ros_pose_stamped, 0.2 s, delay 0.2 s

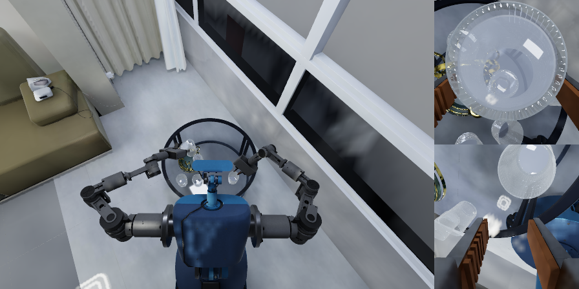R 388 -164 205, -7 42 -91, -55 -77 -31, 27. L 483 192 340, 54 -49 -68, -32 -87 37, 67. Camera -93 0 1500, 47 -2 -88, 1 -100 2
right_pose: {position: {x: 0.3877, y: -0.1645, z: 0.2052}, orientation: {x: -0.937, y: 0.275, z: 0.094, w: 0.196}}
right_gripper: {position: 0.0270}
left_pose: {position: {x: 0.4828, y: 0.1918, z: 0.3397}, orientation: {x: 0.912, y: -0.091, z: 0.321, w: 0.237}}
left_gripper: {position: 0.0671}

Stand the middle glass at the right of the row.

right_pose: {position: {x: 0.3759, y: -0.1854, z: 0.1461}, orientation: {x: -0.963, y: 0.253, z: 0.078, w: 0.052}}
right_gripper: {position: 0.0272}
left_pose: {position: {x: 0.4821, y: 0.2431, z: 0.3152}, orientation: {x: 0.947, y: -0.204, z: 0.240, w: 0.057}}
left_gripper: {position: 0.0521}
